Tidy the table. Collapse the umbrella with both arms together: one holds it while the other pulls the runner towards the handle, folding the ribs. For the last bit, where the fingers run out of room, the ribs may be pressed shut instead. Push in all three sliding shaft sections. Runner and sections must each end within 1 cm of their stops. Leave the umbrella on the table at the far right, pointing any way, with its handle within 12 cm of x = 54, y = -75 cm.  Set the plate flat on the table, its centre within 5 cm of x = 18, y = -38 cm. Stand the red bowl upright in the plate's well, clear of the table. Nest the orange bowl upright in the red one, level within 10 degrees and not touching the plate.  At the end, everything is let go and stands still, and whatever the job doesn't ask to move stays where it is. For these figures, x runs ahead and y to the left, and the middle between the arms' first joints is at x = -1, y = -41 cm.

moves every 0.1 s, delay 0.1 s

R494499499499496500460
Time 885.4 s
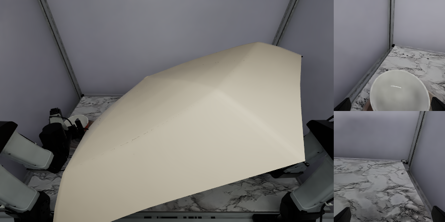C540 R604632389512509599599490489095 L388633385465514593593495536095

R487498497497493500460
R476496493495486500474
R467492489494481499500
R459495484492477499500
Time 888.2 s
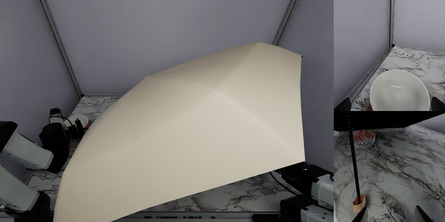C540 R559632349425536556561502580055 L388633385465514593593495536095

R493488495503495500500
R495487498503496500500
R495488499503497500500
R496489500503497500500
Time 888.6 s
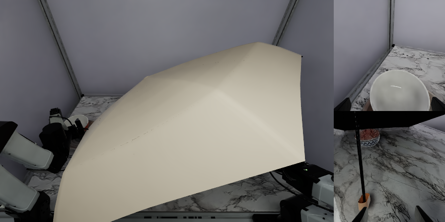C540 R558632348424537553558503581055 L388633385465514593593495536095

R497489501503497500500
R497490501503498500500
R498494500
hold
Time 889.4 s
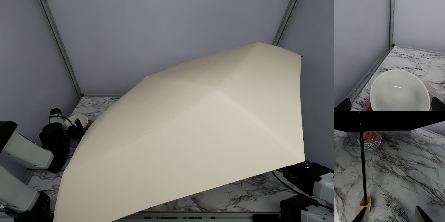C540 R557629348422535552556501583055 L388633385465514593593495536095

R497506497498500497500
R494513494496500494500
R489524488492500488500
R488533486490501484500
R495528492491504486500
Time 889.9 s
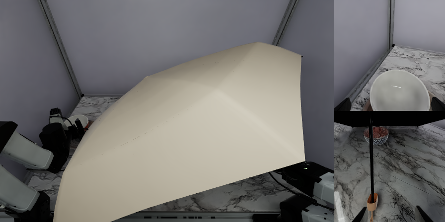C540 R553632344422541546551501586055 L388633385465514593593495536095

R499529494491506485500
R502526496492508486500
R500524494492507487500
R501519496494506490500
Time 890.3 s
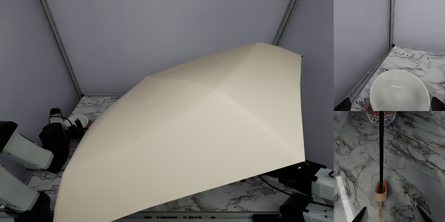C540 R550640339428556541550501587055 L388633385465514593593495536095

R504516499495507491500
R504512501496507493500
R502510499496506493500
R502510499496505494500
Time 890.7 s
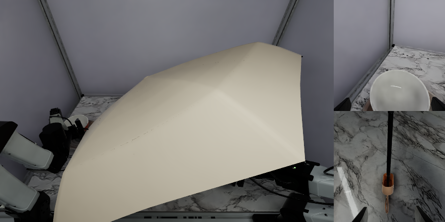C540 R549645336433564538550501587055 L388633385465514593593495536095

R502509499497505494500
R502509499497505495500
R502508499498505495500
R502507500498505495500
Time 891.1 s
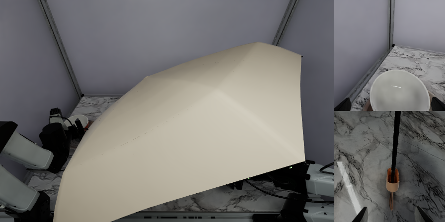C540 R548648334437569536550501587055 L388633385465514593593495536095

R503505502499505496500
R503503504499505498500
R504501505500505499500
R503500505500505500500
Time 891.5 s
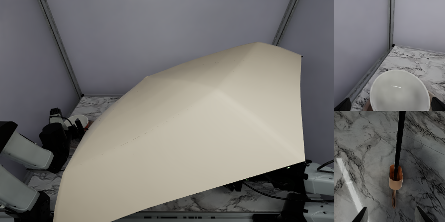C540 R548649333439572535550500587055 L388633385465514593593495536095

R503500505500505499500
R503500504500505499500
R503500504500504500500
R502500502
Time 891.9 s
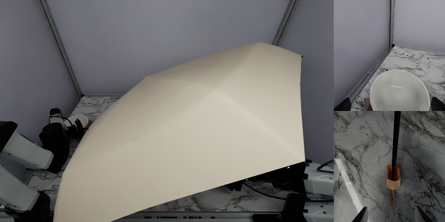C540 R548649334441572536553500585055 L388633385465514593593495536095

R501500501
R501501501
hold
hold
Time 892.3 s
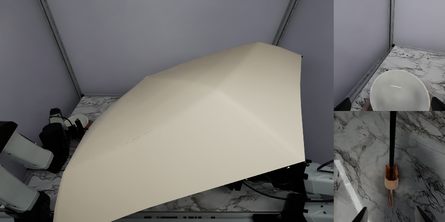C540 R548649334441572537554500584055 L388633385465514593593495536095

R491511506
R482521512501500501500
R480523514
R476526516503500503500
R473521518505500505500
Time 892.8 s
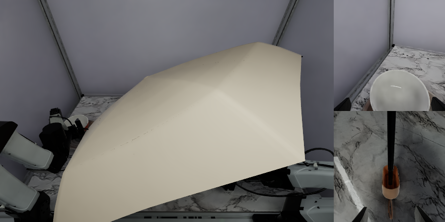C540 R546657336445576535555501584055 L388633385465514593593495536095

R473513518506500507500
R481505513505500506500
R489496507505500506500
R496497502503500503500
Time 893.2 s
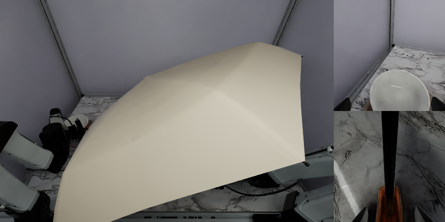C540 R539662341443573537555501584055 L388633385465514593593495536095

R497498500
R498500499
R499501498
R500502498
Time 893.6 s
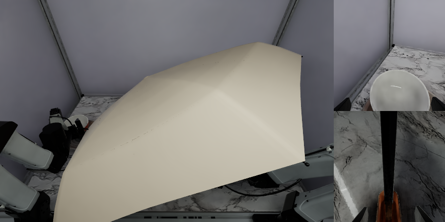C540 R538661342441571538555500583055 L388633385465514593593495536095

R501503498
R502503498499500499460
R501502499499500499460
R501501499500500500460
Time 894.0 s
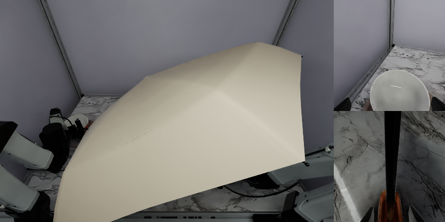C540 R538661341441571539555500584031 L388633385465514593593495536095

R501501499500500499479
R501501499500500499479
R501501500500500499479
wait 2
R507495499498499500490
R512489498497498500490
R520477495495499501490
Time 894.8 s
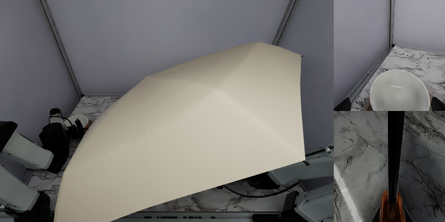C540 R539661341441571538555500584022 L388633385465514593593495536095

R525468494493499502490
R518471494494499502490
R510464495493501503490
R502456495492502504490
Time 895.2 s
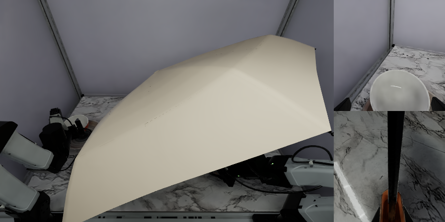C540 R547655340443574537558503581022 L388633385465514593593495536095

R496451497492506504490
R491451497492509505490
R484454500493512505490
R480457502494514504490
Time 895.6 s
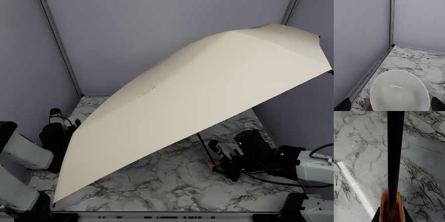C540 R548645338446577534562509578022 L388633385465514593593495536095

R477459505495516503490
R476461508496518503490
R475463510496519503490
R474464511497520503490
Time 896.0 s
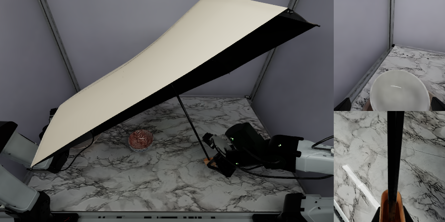C540 R541637337450580534569513571022 L388633385465514593593495536095

R472465512497521503490 L512497499502502498460
R471466512498521502490 L523495499503505497460
R474469511499520503490 L536491497506508494460
R478472511499519503490 L542487494508509492484
